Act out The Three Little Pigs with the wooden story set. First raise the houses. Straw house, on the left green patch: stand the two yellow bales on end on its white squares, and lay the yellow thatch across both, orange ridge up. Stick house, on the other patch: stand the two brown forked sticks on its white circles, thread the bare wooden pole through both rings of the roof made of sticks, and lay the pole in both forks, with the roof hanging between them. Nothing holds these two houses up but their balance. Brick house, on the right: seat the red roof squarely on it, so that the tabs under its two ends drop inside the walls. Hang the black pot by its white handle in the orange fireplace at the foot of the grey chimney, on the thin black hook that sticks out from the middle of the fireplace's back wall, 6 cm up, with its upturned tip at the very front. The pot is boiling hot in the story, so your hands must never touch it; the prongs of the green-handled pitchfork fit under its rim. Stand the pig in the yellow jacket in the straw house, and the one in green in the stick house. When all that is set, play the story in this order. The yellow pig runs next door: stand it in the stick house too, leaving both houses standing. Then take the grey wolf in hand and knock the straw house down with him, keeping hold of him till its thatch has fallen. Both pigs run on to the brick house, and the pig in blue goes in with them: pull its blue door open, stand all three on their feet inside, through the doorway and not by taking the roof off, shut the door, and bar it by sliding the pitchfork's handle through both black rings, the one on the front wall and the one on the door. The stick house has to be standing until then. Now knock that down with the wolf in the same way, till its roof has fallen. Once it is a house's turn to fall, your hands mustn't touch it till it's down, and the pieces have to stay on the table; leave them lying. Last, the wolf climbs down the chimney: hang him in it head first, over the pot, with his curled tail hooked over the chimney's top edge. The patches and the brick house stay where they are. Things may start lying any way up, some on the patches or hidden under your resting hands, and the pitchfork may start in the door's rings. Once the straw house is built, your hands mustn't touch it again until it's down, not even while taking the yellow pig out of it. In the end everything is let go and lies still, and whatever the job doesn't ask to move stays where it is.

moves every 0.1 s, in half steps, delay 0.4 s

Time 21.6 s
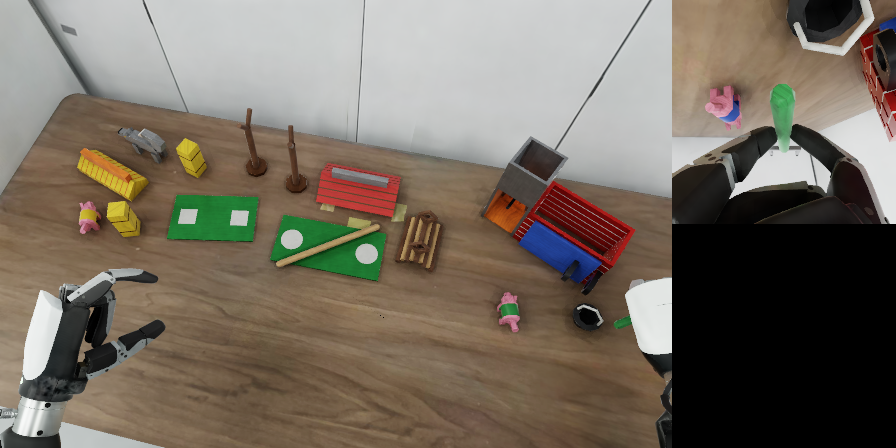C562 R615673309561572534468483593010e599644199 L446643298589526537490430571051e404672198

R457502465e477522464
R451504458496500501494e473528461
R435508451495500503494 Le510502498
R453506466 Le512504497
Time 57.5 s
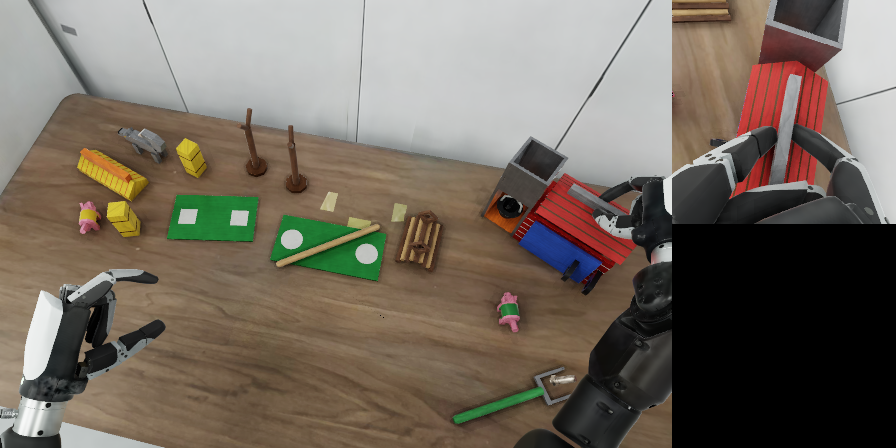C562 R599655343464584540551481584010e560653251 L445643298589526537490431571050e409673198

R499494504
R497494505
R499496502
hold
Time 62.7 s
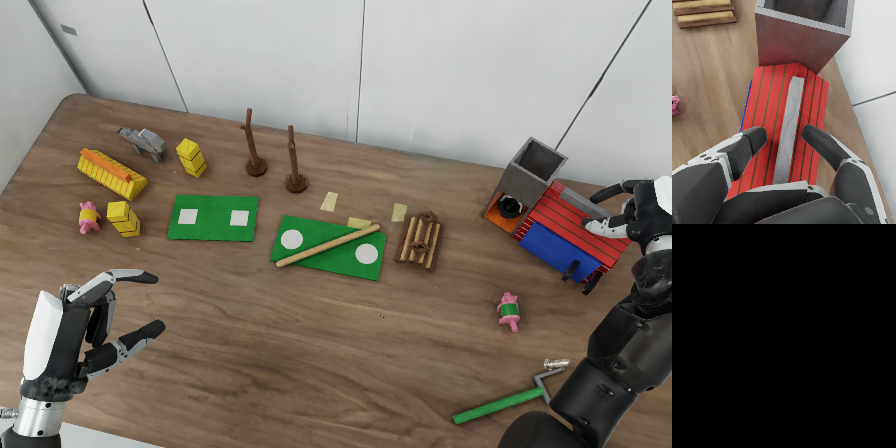C562 R598660344458584533552492585029e559649256 L445643298589526537490431571050e409673198

R510476491 L500498500
R521456485
R525446484501500494500
R523446484502500489500
R507464488501496477500
R497478488499494467500
R479486488497490462500
R470494484495488462500
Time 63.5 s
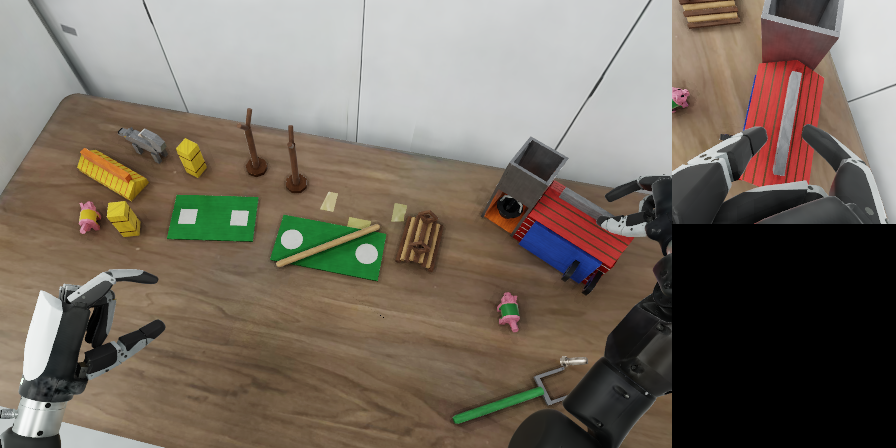C562 R602652341460585533551491585029e561648256 L446643298589526537490430571050e409673198

R445500482492480465500
R430502479488478468500
R447506486491484479500
R444510490493486487500
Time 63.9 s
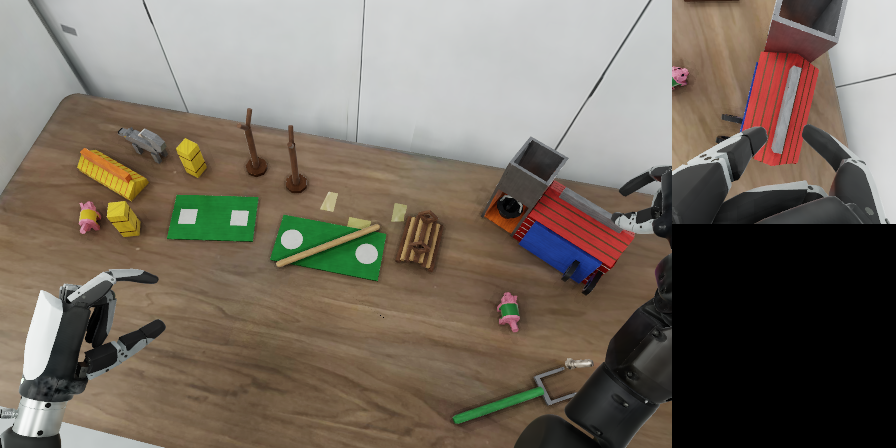C562 R600646339479593531543480588029e561650254 L446643298589526537490430571050e409673198

R436514488490484492500
R423514487488480493500e491512490
R441510493492484494500e498508490
R444512497495484495500
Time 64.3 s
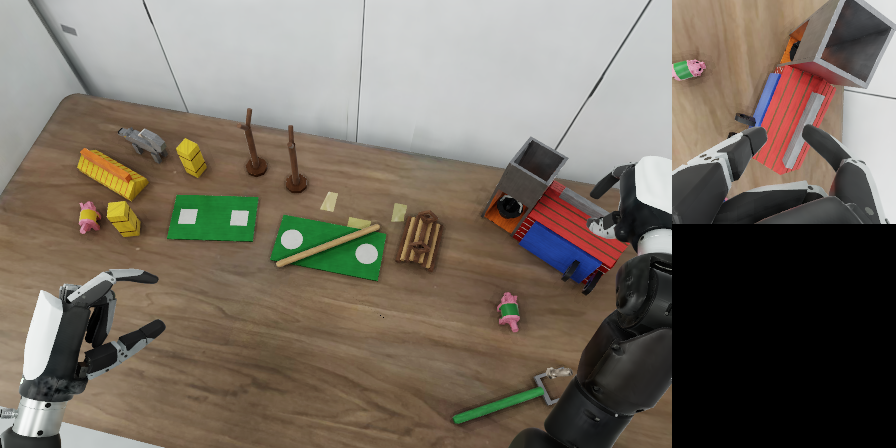C562 R589646337491596525530479593029e559654252 L446643298589526537490430571050e409673198

R438518498494482499500
R424520499492480500500
R438516500494484499500
R439518504494484501500e495504497
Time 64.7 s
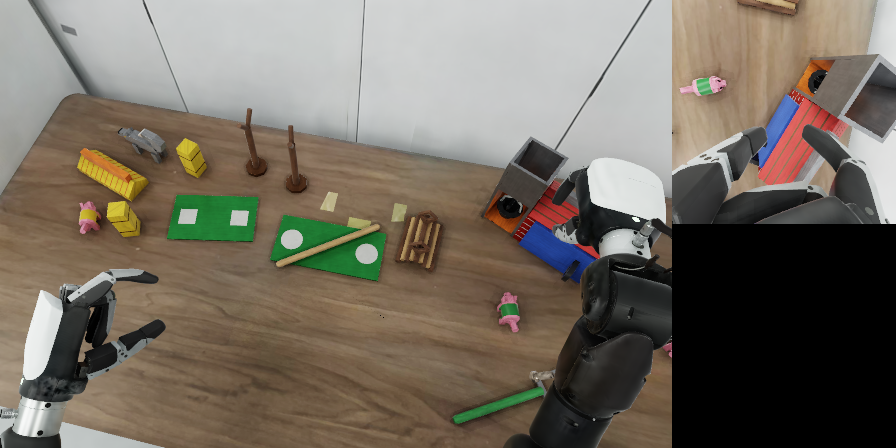C562 R577648336493598519519483597029e557655251 L446643298589526537490430571050e409673198

R433522505492484502500e496502499
R428526507492482502500
R448520504494488501500
R442522507494488501500
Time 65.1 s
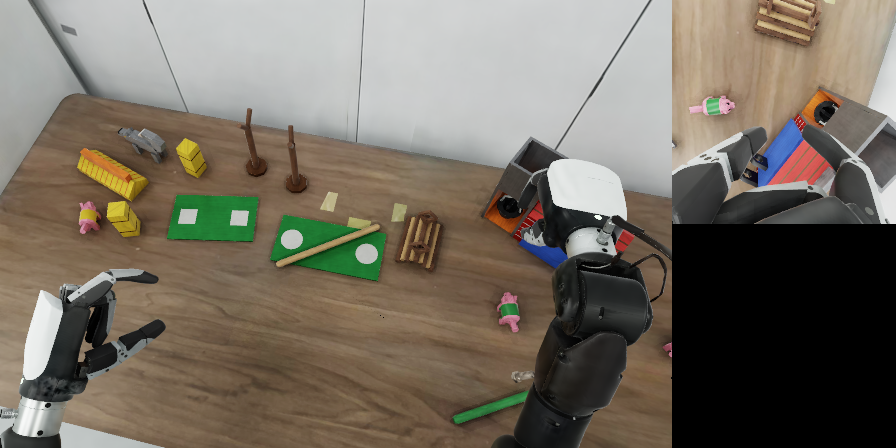C562 R562651336490599514506487599029e554656251 L446643298589526537490430571050e409673198

R435524511492486502500
R421528512491482504500e485498508
R443520509495486503500e497496505
R445516513498488500500
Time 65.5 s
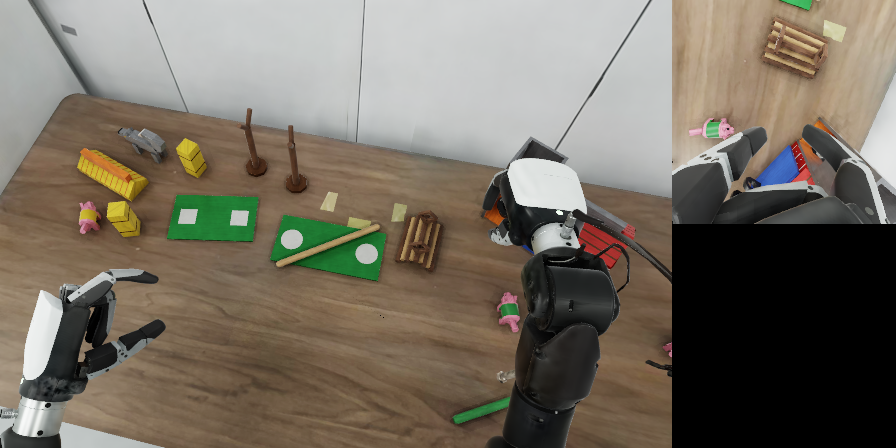C562 R552655337488599509498491600029e552657251 L446643298589526537490430571050e409673198

R440520516500486500500
R426524517498482500500
R441520512498486500500
R442520514500486500500e493498506
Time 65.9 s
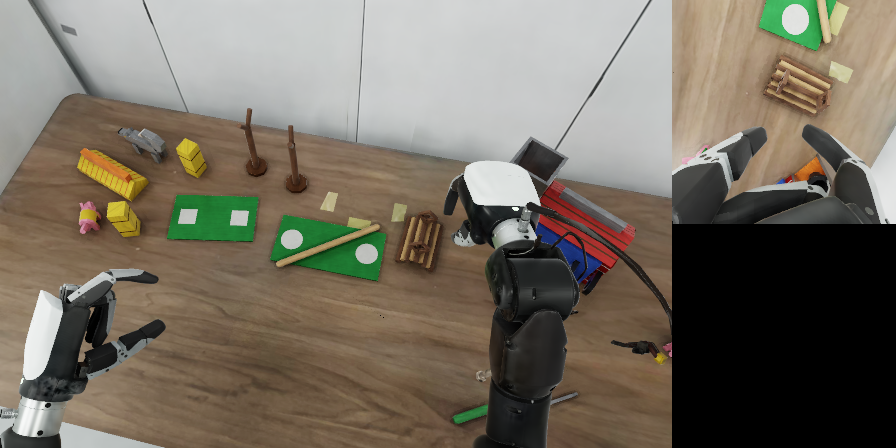C562 R542659338487599504489495599029e549657252 L446643298589526537490430571050e409673198

R436524517502486500500e493498506
R430532516500484498500
R449524512500488498500
R445526513499490496500
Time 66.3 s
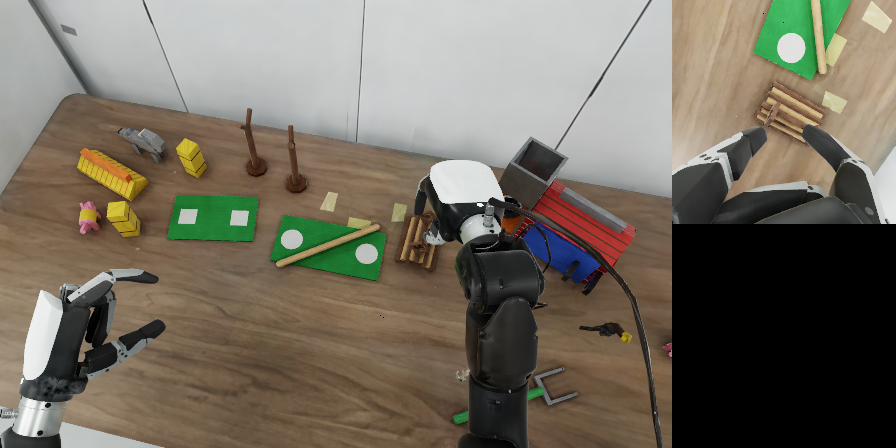C562 R529664342486599502479495598029e546657253 L446643298589526537490430571050e409673198

R442528516501490494500
R440530516499488494500
R449526512499490496500
R469514509501494496500
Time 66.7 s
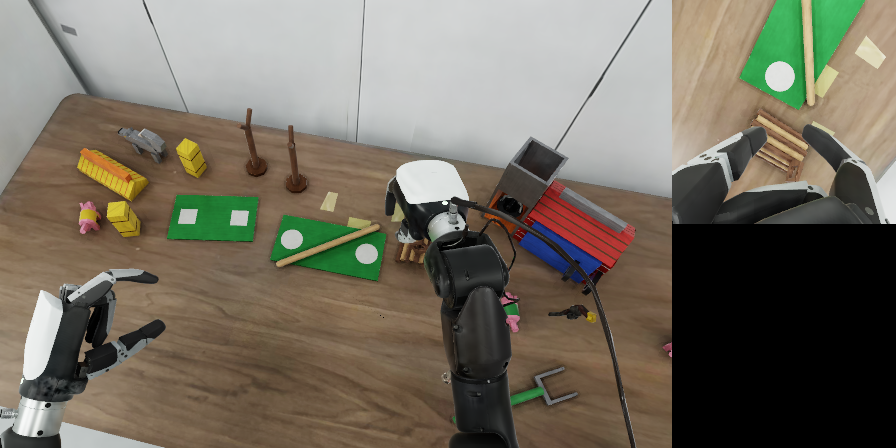C562 R521668344487599501473495596029e543656254 L446643298589526537490430571050e409673198

R477514507499496494500
R479516507498498492500
R479516507498498492500e498492511
R481512505499498494500e502492510
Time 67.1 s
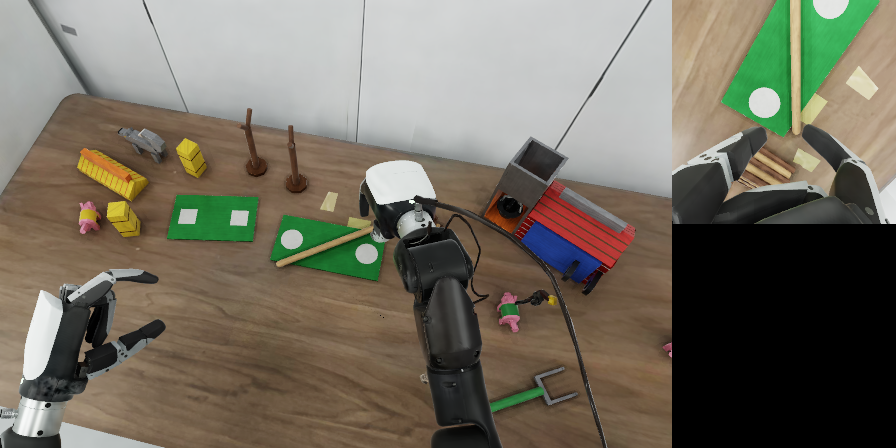C562 R512674346490599500467497594030e539656255 L446643298589526537490430571050e409673198

R485510506499498494500
R491508506499498494500
R489508507
R489508507501500494500
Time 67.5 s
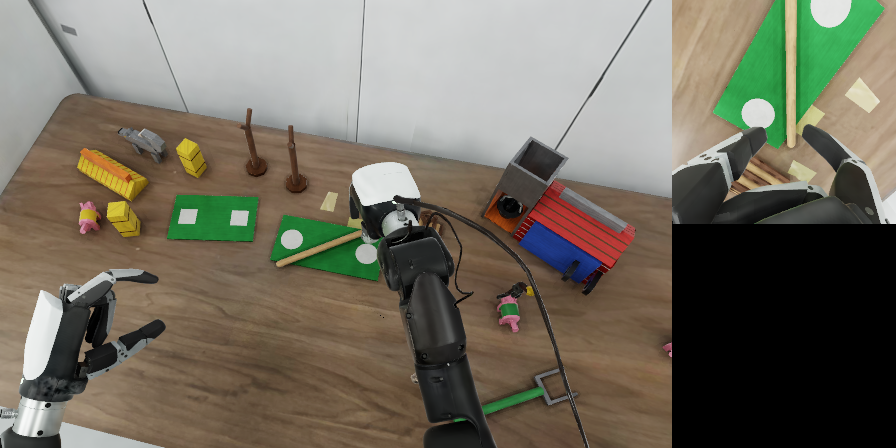C562 R508677346495600498465500594030e538655256 L446643298589526537490430571050e409673198

R491506504
R492500502
R497498503
R499498504
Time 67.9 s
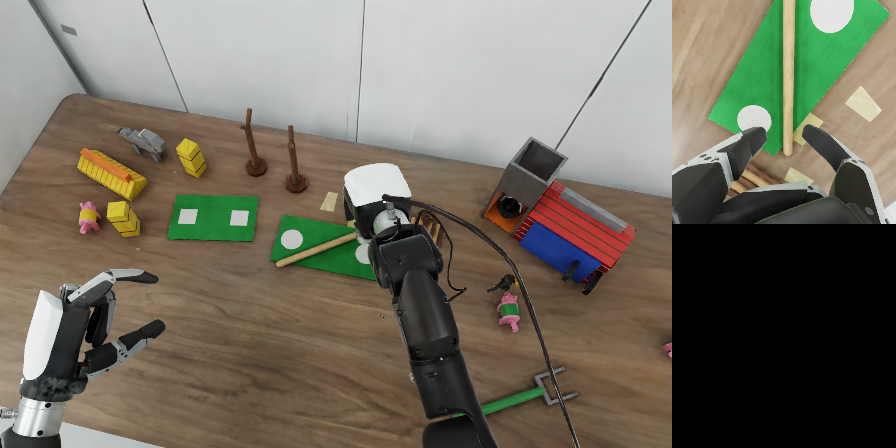C562 R507679347498600497466503594030e538654257 L446643298589526537490430571050e409673198

R499498504
R499498502
hold
hold
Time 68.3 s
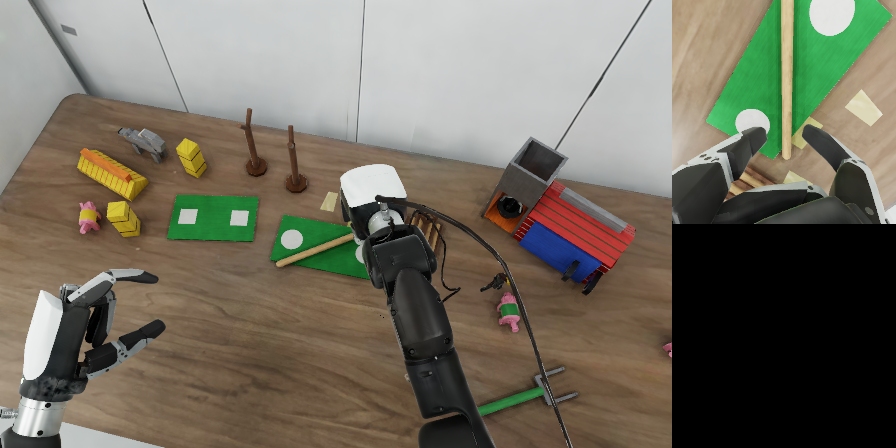C562 R506680347498600496465503594030e537654257 L446643298589526537490430571050e409673198

hold
hold
hold
R502518500
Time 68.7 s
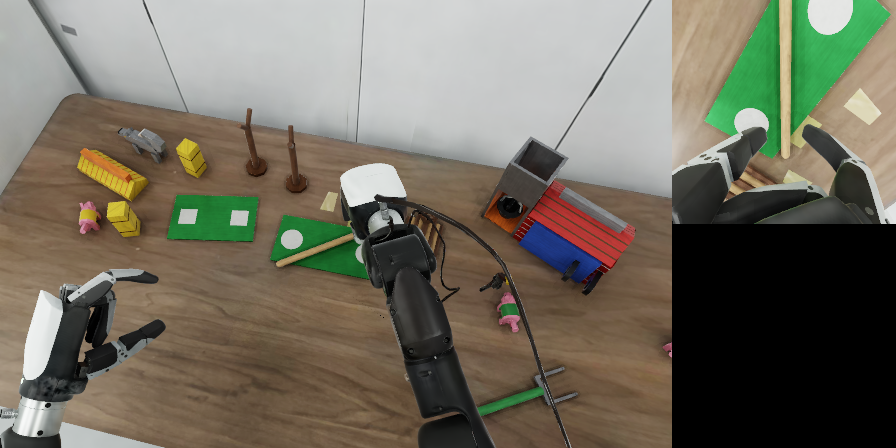C562 R506679348499600497465502594030e537654257 L446643298589526537490430571050e409673198

R502530500
R501532498
R503534493
R501530494
R501528494
R501526494e511502495
R501524496e512502497
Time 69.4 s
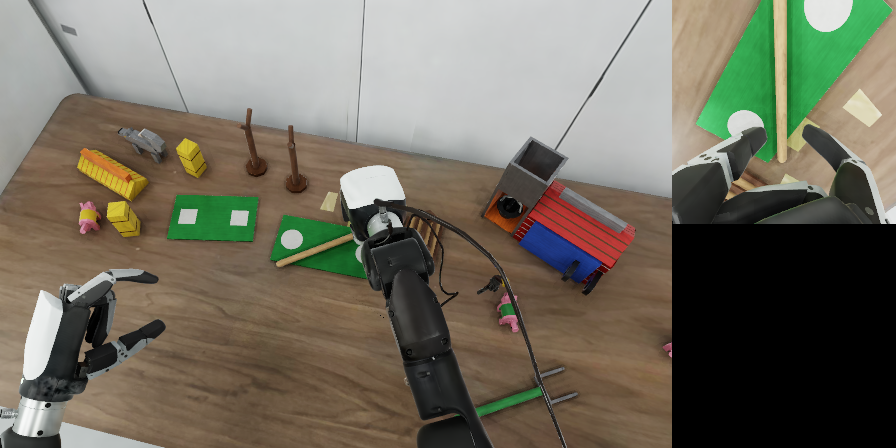C562 R506683348499600498466501594030e536655257 L446643298589526537490430571050e409673198

R505520497498498500481
R512518499498500500481
R512514499498500500491
R505512497
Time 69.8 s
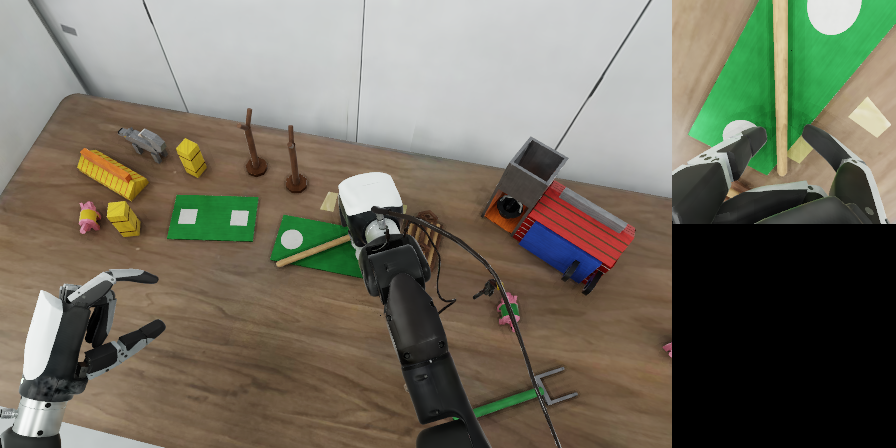C562 R505687348499600498464501593030e537655256 L446643298589526537490430571050e409673198

R503508497498500500486
R503508497498500500486
R503506497
R503508497
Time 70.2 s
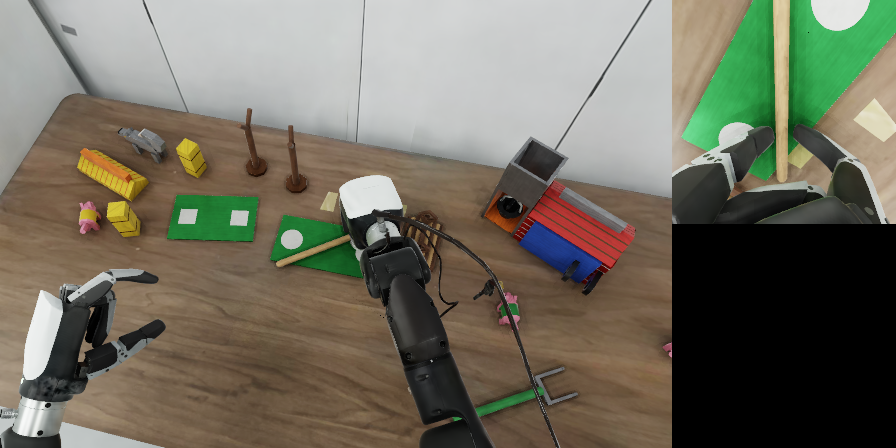C562 R506688348499600498465501594015e537655256 L446643298589526537490430571050e409673198

R503508495
R503506495
R503506495
R501506498
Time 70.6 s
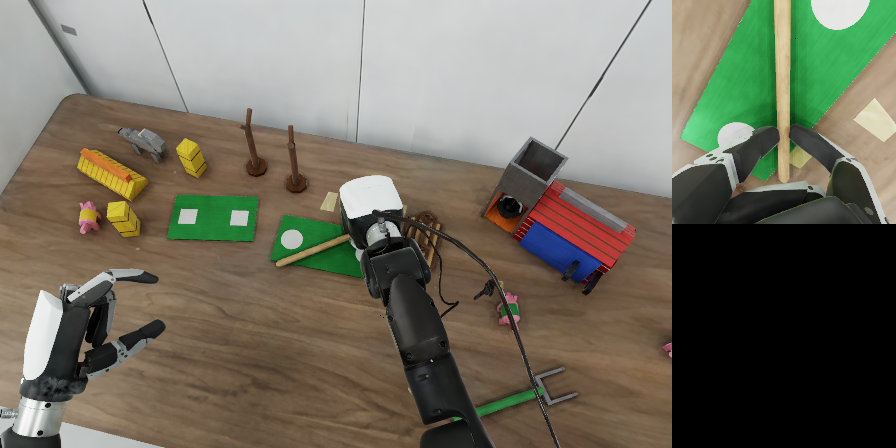C562 R506688348499600498465501594007e538655256 L446643298589526537490430571050e409673198

R501504498
R501504498
R501504498
R501504498
R501504498
R501504498
R502504500
R502504500
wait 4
R502482500 L500500500502500500500
R502462500
R502452500504498499497
R497442507512492499498
R500442508522484499498
R503450503526478496498
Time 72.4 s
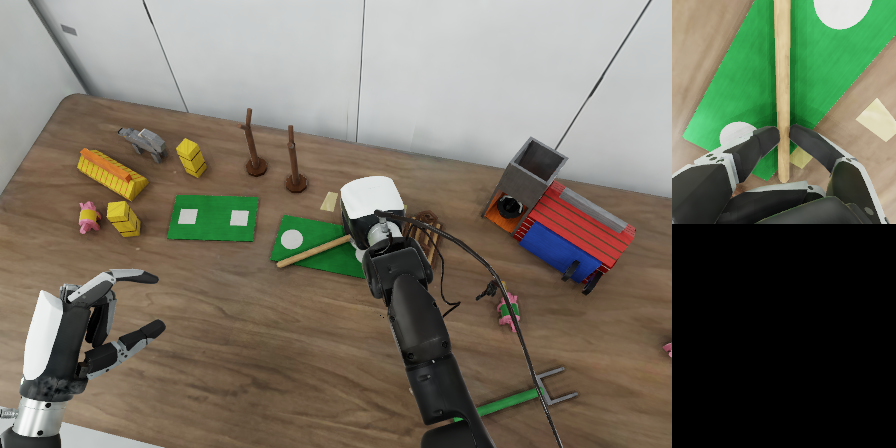C562 R507688347499600495465504594007e539655256 L446643298589526537490430571050e409673198

R513454495529474493498
R520454487531472491498
R528452481532472488498
R534454478532474488498e587496469
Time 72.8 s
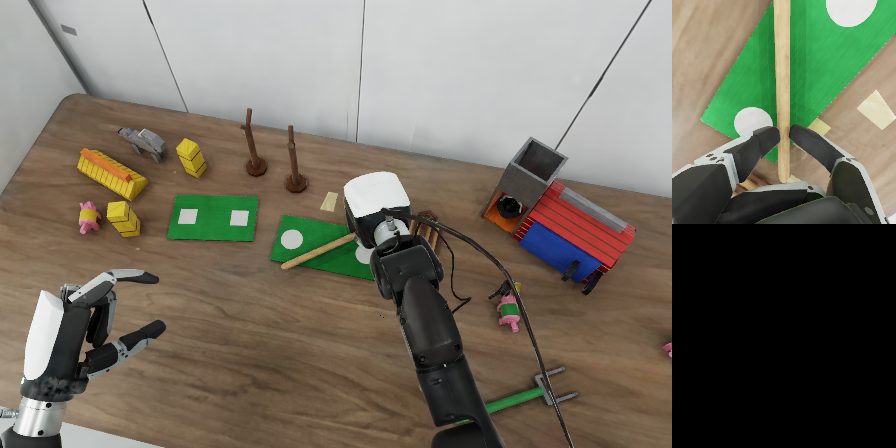C562 R509682346501600503458498591007e543656254 L446643298589526537490430571050e409673198

R540454470530472487498e601486466
R551454463528472481498
R558460460523476482498
R556466458518480488498e598464461
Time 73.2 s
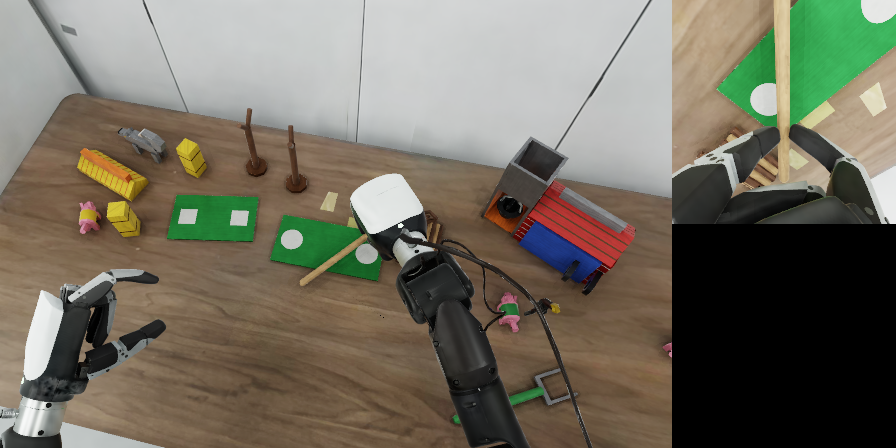C562 R514677342505598520442486580007e555657248 L446643298589526537490430571050e409673198

R550472460512482491498e595456466
R557484462503490493498
R557496462492496500498
R549502464488496503498e561456478
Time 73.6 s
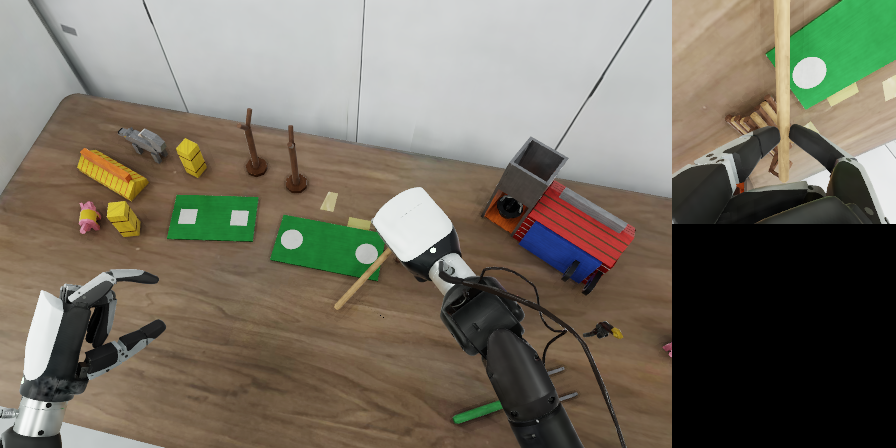C562 R524673333510594533429484569007e572654241 L446643298589526537490430571050e409673198

R548510468483500506498e558450484
R553516471479502505498
R540506487486502503498
R531506491488500503498
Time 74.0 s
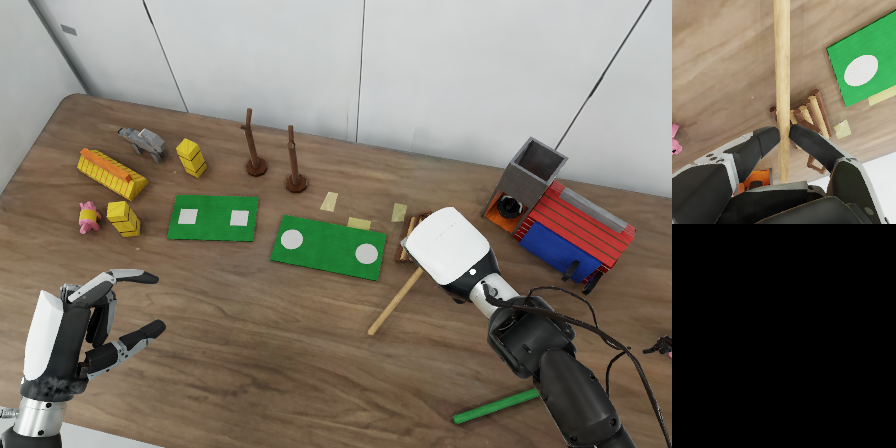C562 R535675325509596527427488567007e585648235 L446643298589526537490430571050e409673198

R520508489487500505498e527460508
R517508492486500503498e526454513
R520502499492500500498
R508492506
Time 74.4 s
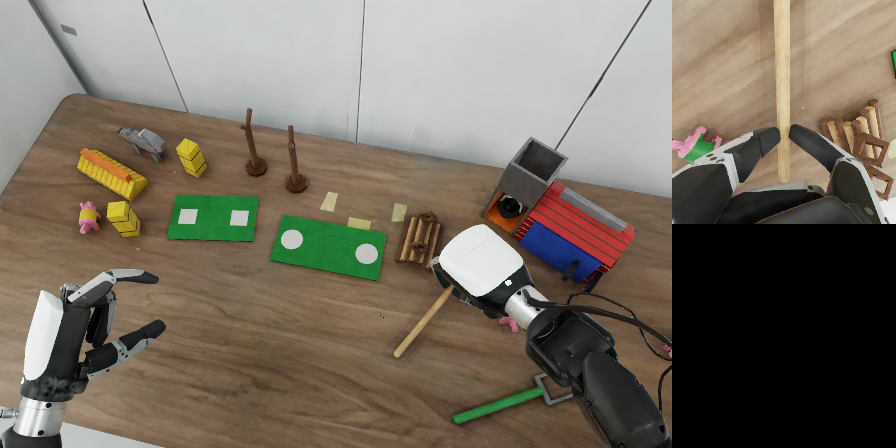C562 R545681319506599512430496571007e593642232 L446643298589526537490430571050e409673198

R497490507499496504498
R491492504497494507498e510470516
R493494506499494506498e512466518
R499494506500496502498
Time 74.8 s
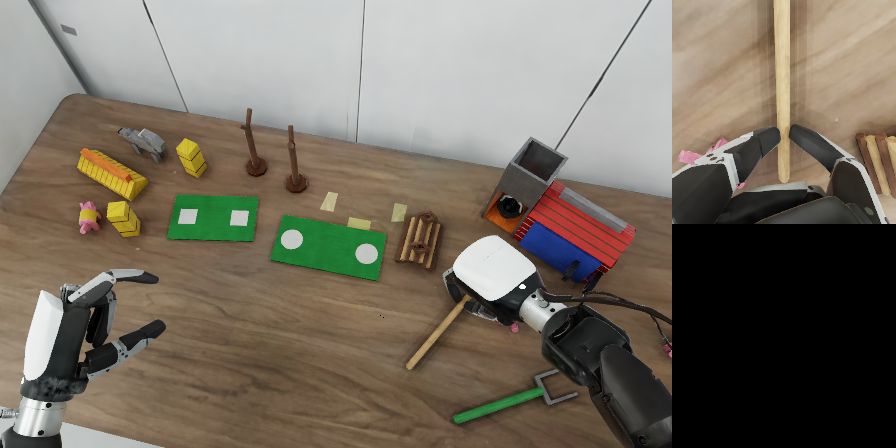C562 R551686317505600502432502573007e596637232 L446643298589526537490430571050e409673198

R497492507500496502498
R493492506499496504498
R489490507501494506498e506472519
R486486511503496503498e506474517
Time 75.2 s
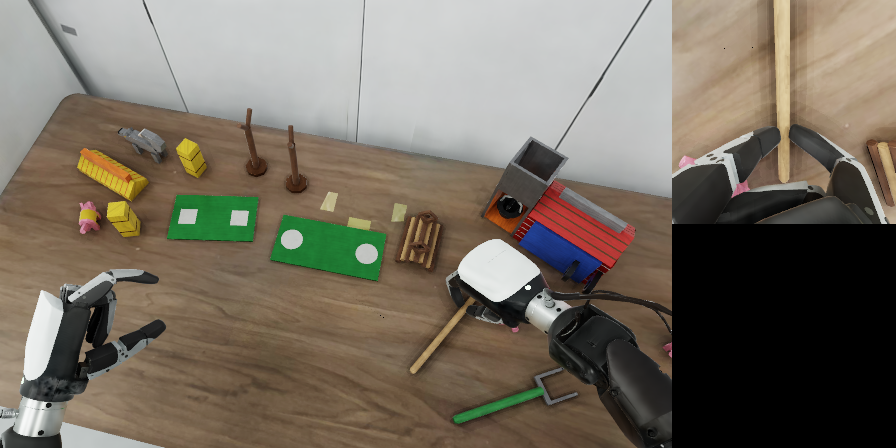C562 R552688315502600497431504572007e597634233 L446643298589526537490430571050e409673198

R488484511504496499498
R486482511504496501498
R486482509504496501498
R486482509504496501498
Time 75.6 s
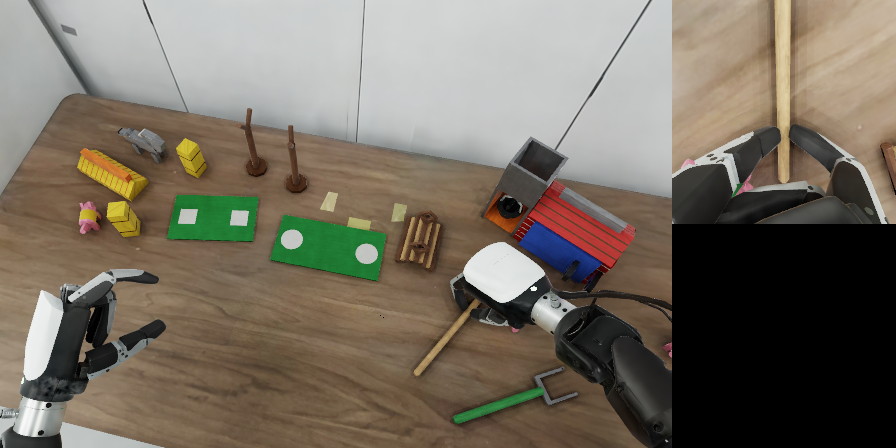C562 R553689314500600494430504572006e598632234 L446643298589526537490430571050e409673198

R487486507
R491492504
R494496501
R496498501
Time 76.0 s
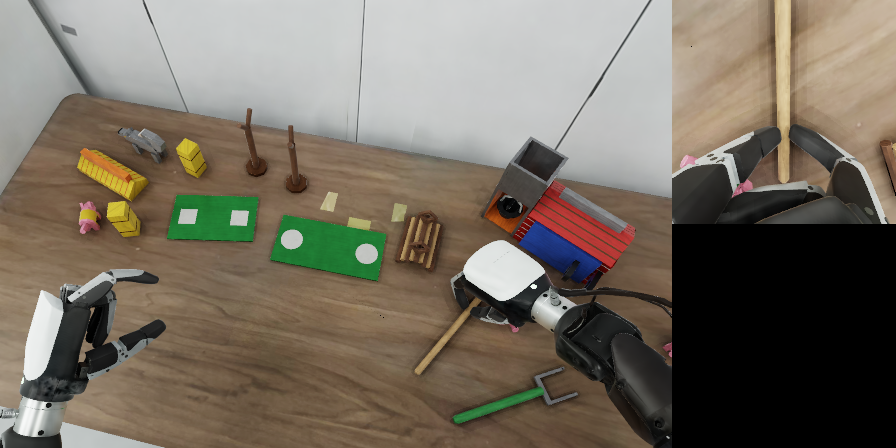C562 R552689315500600495430504571006e598631235 L446643298589526537490430571050e409673198

hold
hold
hold
R495498503
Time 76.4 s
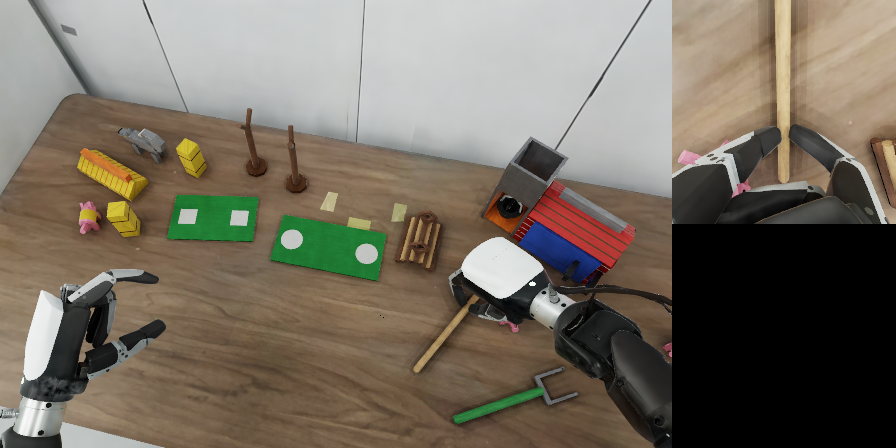C562 R552687316500600496429503571006e598630236 L446643298589526537490430571050e409673198

R489498507
R493506506
R494512501e498490511
R498514499e502486510
R502512500
R506508501
R507506503500502500514
R504504501500500500514
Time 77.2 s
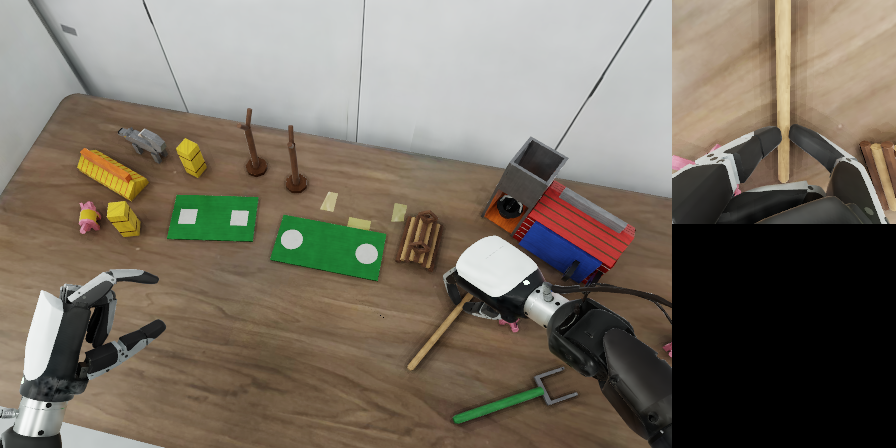C562 R549689316499600496429502570006e598630237 L446643298589526537490430571050e409673198

R504504499500500500508e503492503
R501504498
R504502499
hold
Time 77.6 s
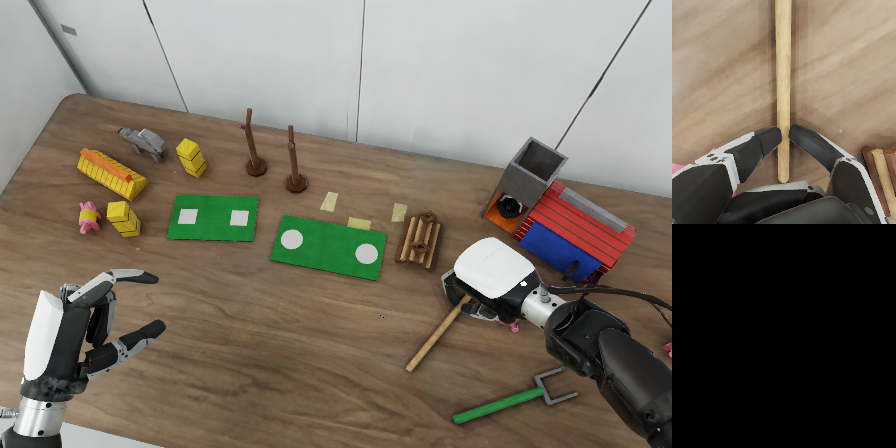C562 R550689317499600496429502571009e598629238 L446643298589526537490430571050e409673198

R501498498500500500524
R501492496500500500524
R501494496498502500515
R500496498498502500506
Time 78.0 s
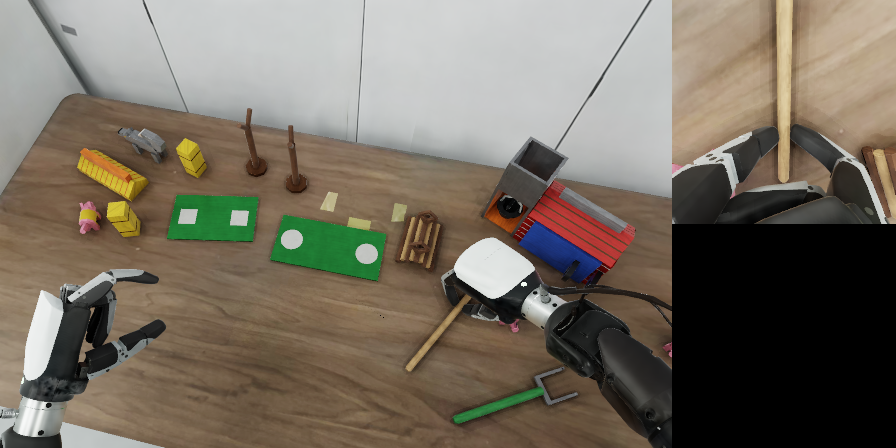C562 R549690316499600496429502570009e598628238 L446643298589526537490430571050e409673198

hold
hold
hold
R500474502 L498500500
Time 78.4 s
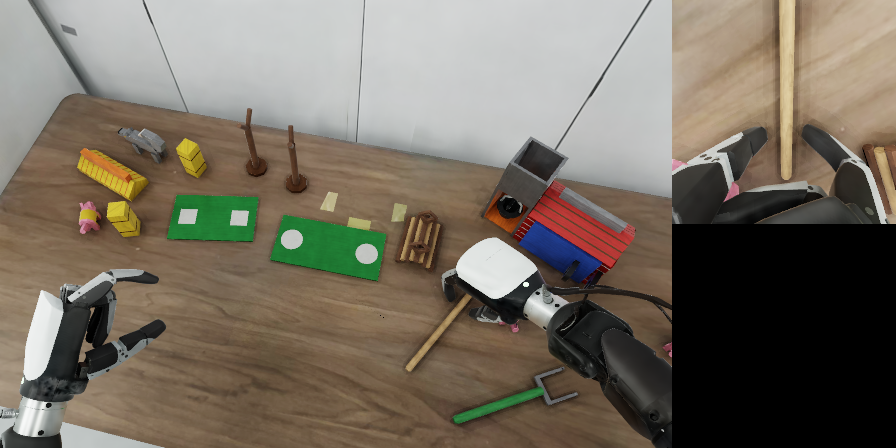C562 R550689316499600496429502571029e598628238 L446643298589526537490430571050e409673198

R501450504 L498502500
R501440506506498499500
R502442508512498497500
R504464501521496493500
R507482496531492491500e518488473
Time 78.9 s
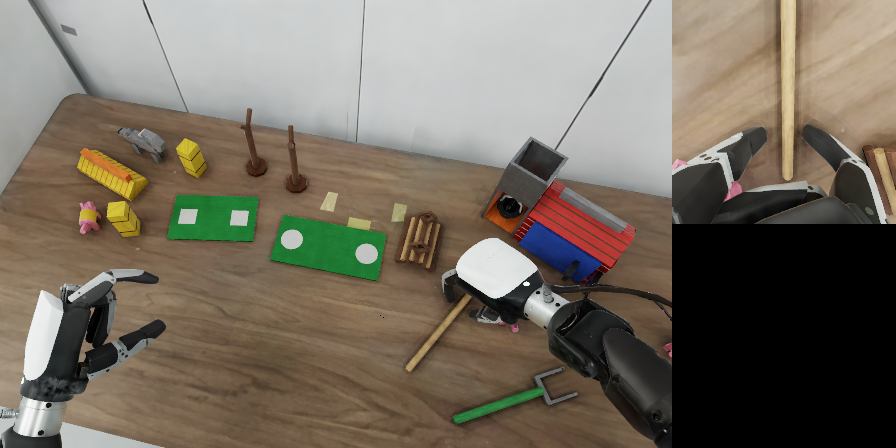C562 R549686315499600494429503571029e599626237 L446643298589526537490430571050e409673198

R508490490535488490500e519494465
R514502480532488486500
R513502478532486486500
R512502479529484485500
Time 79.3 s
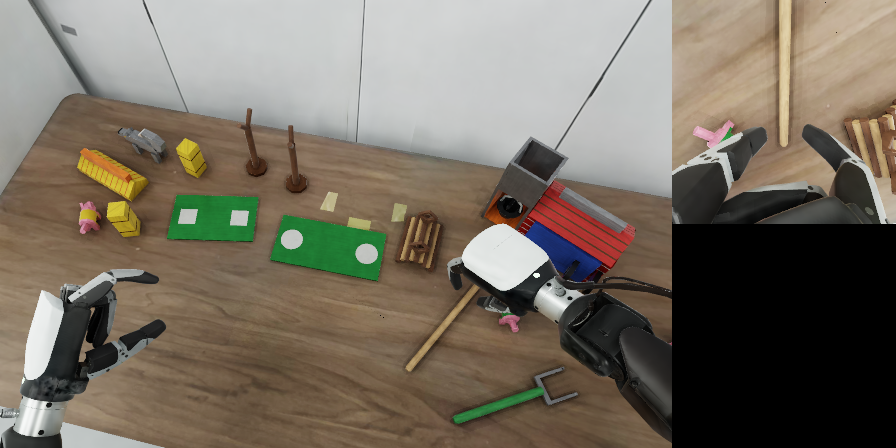C562 R551676318504599513427494568029e603622234 L446643298589525537490430571050e409673198

R513504476527482483500
R513502478527480482500
R515502476527480482500
R515502476527480482500
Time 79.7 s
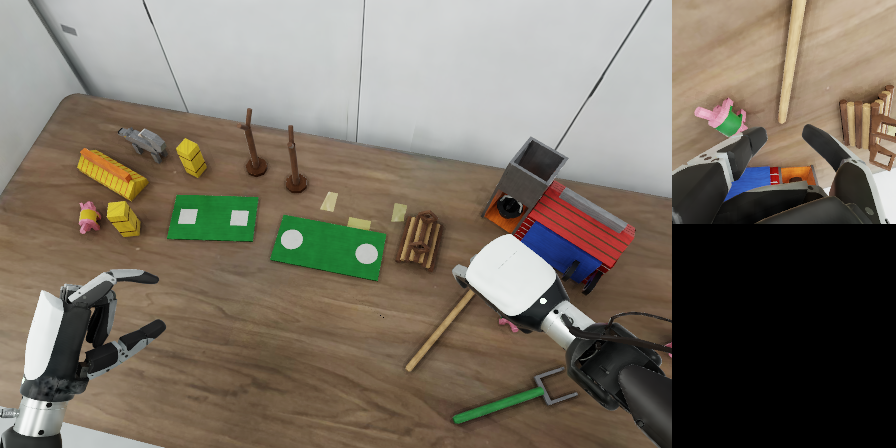C562 R553675315511594533420489559029e605622229 L446643298589525537490430571050e409673198

R515504476524478480500
R515506476522478479500
R515506476522478479500
R517506476522480479500
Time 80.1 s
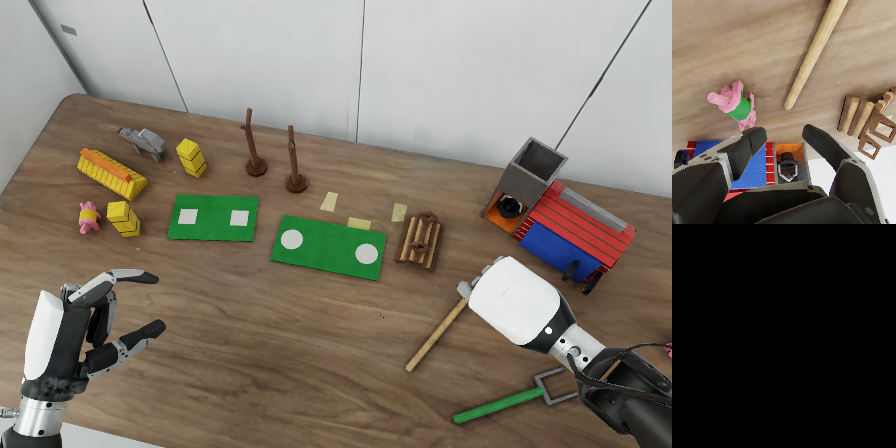C562 R555673312518581556410491542029e607621223 L446643298589525537490430571050e409673198

R517508476521478477500
R516508474521478477500
R516510474519478477500
R518512473519478477500
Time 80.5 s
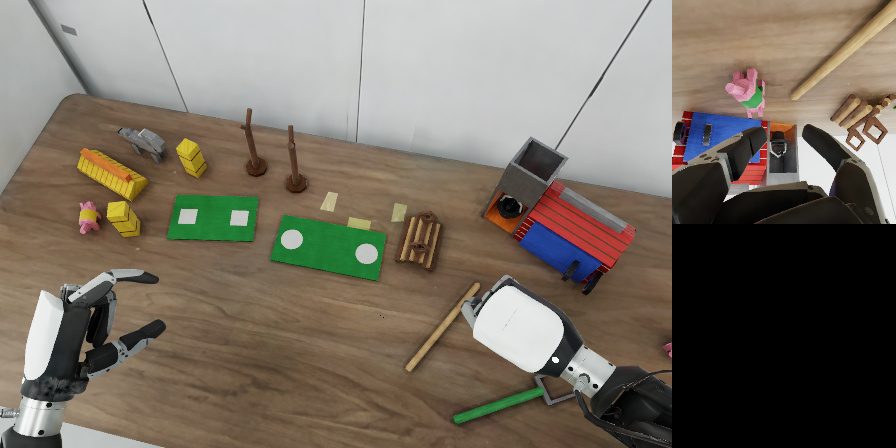C562 R557673308520569570404498529029e608620220 L446643298589525537490430571050e409673198

R518514473519476475500
R518516471519476475500e502514473
R520520471517476476500e500520471
R520522473516480480500
